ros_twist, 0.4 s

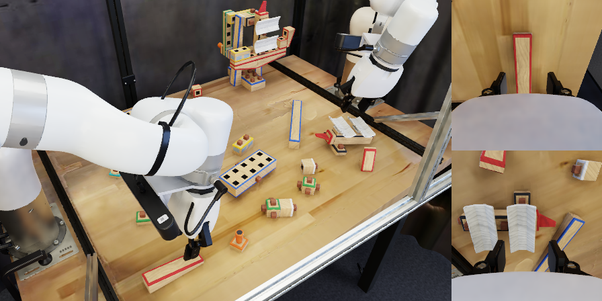R -187 -275 150, 28 7 -96, 37 91 18, 50. L -265 307 88, -2 26 -97, -100 2 2, 56. Camera -679 499 700, 63 -45 -64, -58 -82 0

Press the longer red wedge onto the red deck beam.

right_twist: {linear: {x: 0.000, y: 0.000, z: 0.000}, angular: {x: 0.00, y: 0.00, z: 0.00}}
right_gripper: {position: 0.050}
left_twist: {linear: {x: 0.002, y: 0.020, z: -0.060}, angular: {x: 0.00, y: -0.02, z: -0.01}}
left_gripper: {position: 0.058}
